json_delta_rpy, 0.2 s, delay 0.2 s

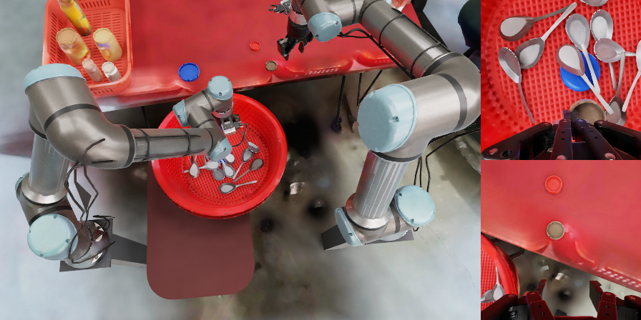R 573 -248 165, 0 -1 -100, 43 -91 1, 58. L 398 18 -49, 0 2 -100, -22 97 2, 3. Camera -151 -7 1116, 34 -2 -94, -9 -100 -1

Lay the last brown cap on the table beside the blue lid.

{"right": {"grip": 0.67}, "left": {"position": {"x": -0.3, "y": 0.4, "z": 10.5}, "rotation": {"roll": -0.1, "pitch": 0.0, "yaw": -1.7}, "grip": 0.00}}
